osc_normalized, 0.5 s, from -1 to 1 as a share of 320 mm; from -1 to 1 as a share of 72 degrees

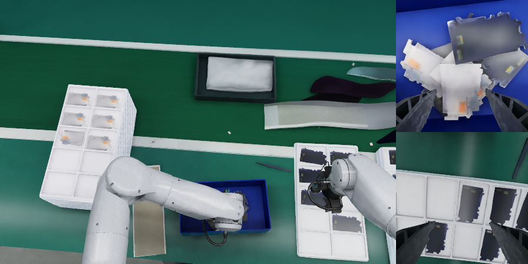R 320 -400 140, -1 0 -100, 100 5 -1, 67. L 253 -82 35, 8 2 -100, -3 -100 -2, 62. Camera 74 -14 1277, 37 2 -93, 3 -100 -1

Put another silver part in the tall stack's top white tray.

[0.000, 0.000, 0.000, 0.000, 0.000, 0.000, -0.65, 0.004, -0.001, -0.012, 0.000, -0.002, -0.001, -0.49]
